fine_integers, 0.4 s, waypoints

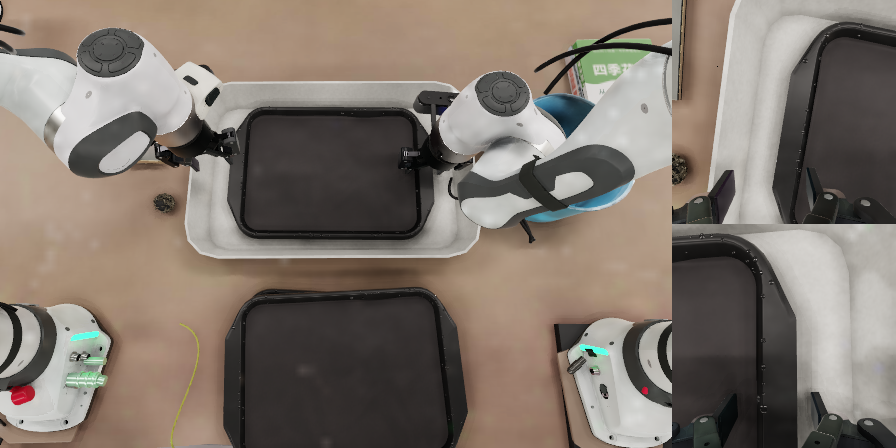R 374 -173 25, 13 10 -99, 3 -100 -9, 66. L 340 247 115, 8 -5 -100, 21 -98 6, 62. Camera 1 3 860, 28 1 -96, 2 -100 0
37373,-17346,2487,-30403,-386,-2027,6551,33988,24713,11468,30653,3290,1108,6179

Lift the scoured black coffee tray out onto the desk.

37201,-17567,3226,-30204,-138,-2969,6525,35731,22988,10278,31334,1099,1877,6198
